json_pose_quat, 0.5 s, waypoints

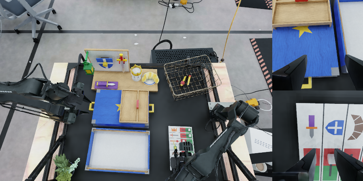R -261 -227 42, 0 0 -100, 100 -3 0, 24. L -16 251 209, -5 -65 -76, -100 8 0, 50. Camera -248 13 910, 42 0 -91, 0 -100 0
{"right": {"position": [-0.261, -0.227, 0.042], "rotation": [0.001, -0.718, -0.696, -0.002], "gripper": 0.024}, "left": {"position": [-0.016, 0.251, 0.209], "rotation": [0.256, 0.636, -0.688, 0.238], "gripper": 0.050}}

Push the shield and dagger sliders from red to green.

{"right": {"position": [-0.265, -0.254, 0.028], "rotation": [0.003, -0.719, -0.695, 0.001], "gripper": 0.026}, "left": {"rotation": [0.257, 0.636, -0.687, 0.238], "gripper": 0.051}}
